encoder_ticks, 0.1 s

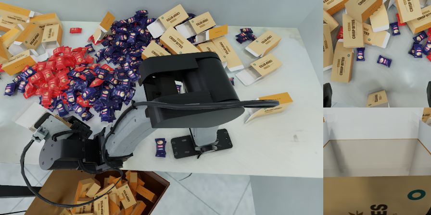R joints 92 100 43 28 43 17, 95 25 116, 65 67 -35, 73 -68 7, 67. L joints 13 76 98 -83 7 11, 278 441 315, 49 -1 -87, 0 -100 1, 98. Camera -121 -246 599, 43 -7 -90, -18 -98 -1
3100,3183,2534,2367,2536,2237,67,2193,2916,3161,1108,2127,2169,98

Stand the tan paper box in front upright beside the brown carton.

3121,3246,2477,2640,2586,2182,65,2193,2916,3161,1108,2127,2169,98
